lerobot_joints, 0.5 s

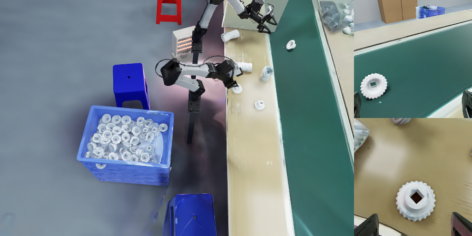R joints 19 44 22 -21 -1 -1, 240 -164 105, 68 26 -69, 34 -94 -1, 67. L joints 12 105 56 33 41 10, 499 243 177, 84 -49 -21, -50 -86 1, 94. Camera -53 -1111 1389, -3 46 -89, 100 7 0
{"right_j1.pos": 18.9, "right_j2.pos": 44.2, "right_j3.pos": 21.8, "right_j4.pos": -21.1, "right_j5.pos": -1.0, "right_j6.pos": -0.5, "right_grip.pos": 68, "left_j1.pos": 12.1, "left_j2.pos": 104.9, "left_j3.pos": 56.0, "left_j4.pos": 32.8, "left_j5.pos": 41.4, "left_j6.pos": 10.4, "left_grip.pos": 96}

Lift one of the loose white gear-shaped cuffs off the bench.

{"right_j1.pos": 18.8, "right_j2.pos": 45.2, "right_j3.pos": 21.5, "right_j4.pos": -21.4, "right_j5.pos": -0.7, "right_j6.pos": -0.3, "right_grip.pos": 67, "left_j1.pos": 12.2, "left_j2.pos": 104.8, "left_j3.pos": 55.7, "left_j4.pos": 33.1, "left_j5.pos": 41.8, "left_j6.pos": 10.6, "left_grip.pos": 97}
